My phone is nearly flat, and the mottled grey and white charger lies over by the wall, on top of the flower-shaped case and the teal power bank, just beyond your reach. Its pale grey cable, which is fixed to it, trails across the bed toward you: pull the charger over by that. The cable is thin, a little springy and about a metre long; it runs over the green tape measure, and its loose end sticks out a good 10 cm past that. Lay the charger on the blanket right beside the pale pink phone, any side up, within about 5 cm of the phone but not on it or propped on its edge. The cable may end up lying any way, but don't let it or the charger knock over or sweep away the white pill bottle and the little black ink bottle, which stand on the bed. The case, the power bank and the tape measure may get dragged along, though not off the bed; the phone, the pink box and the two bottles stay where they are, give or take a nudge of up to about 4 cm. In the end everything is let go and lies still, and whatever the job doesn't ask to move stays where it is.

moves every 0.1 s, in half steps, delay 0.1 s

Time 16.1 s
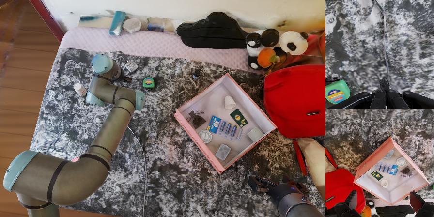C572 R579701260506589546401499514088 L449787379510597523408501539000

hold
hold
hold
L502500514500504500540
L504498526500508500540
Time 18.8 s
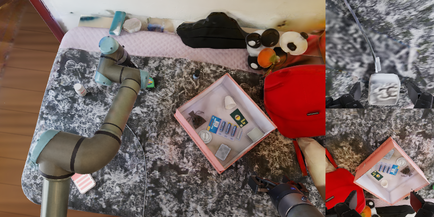C572 R579701260506589546401499514088 L455801404517597519425500566078

L502502502500500500460
L502502500500500500460
L502502500500500500460
L502502500500500500460
L500502500500500500460
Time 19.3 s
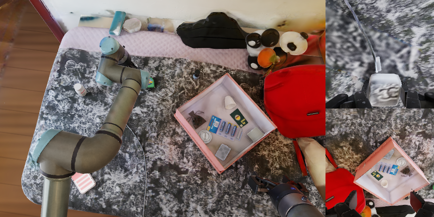C572 R579701260506589546401499514088 L456801404517597519425500566051

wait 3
L499486494
L498470490
L491436469500498500490
L484410454500496500490
L469422412500476500490
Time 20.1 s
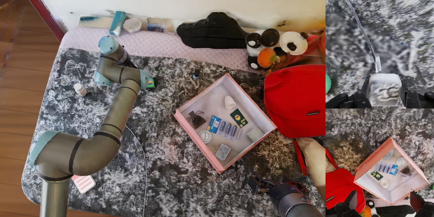C572 R579701260506589546401499514088 L455796401517597519424500565051

L461452383500458500490
L453480360502446500490
L455486359502448502490
L453492360502450502490
L455492359500450500490
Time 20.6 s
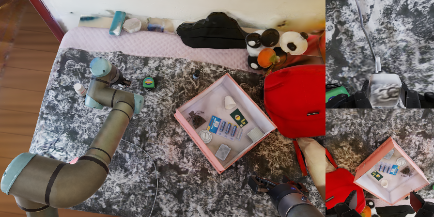C572 R579701260506589546401499514088 L446789373509597523407500537051

L455492359502450500490
L455492359502450500490
L455492359502450500490
L453494360500450500490
L455494359500448500490
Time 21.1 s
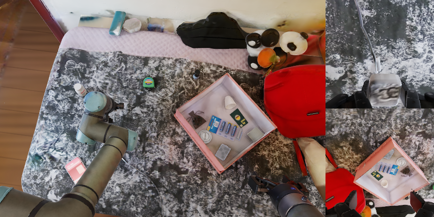C572 R579701260506589546401499514088 L435788340499597525400500498051

L455494357502448500490
L455494357502450500490
L453496358502450500490
L453502360500452500490
L455508359502452500490
